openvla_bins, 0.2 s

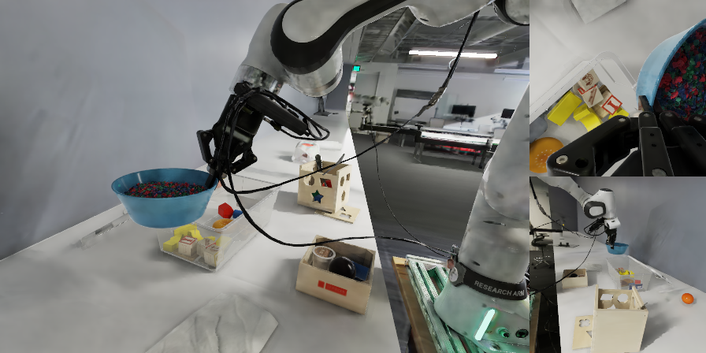R -101 11 518, -43 90 6, -76 -33 -55, 3. Camera 366, 9 -95 -29

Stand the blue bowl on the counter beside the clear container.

114 144 98 128 139 131 0
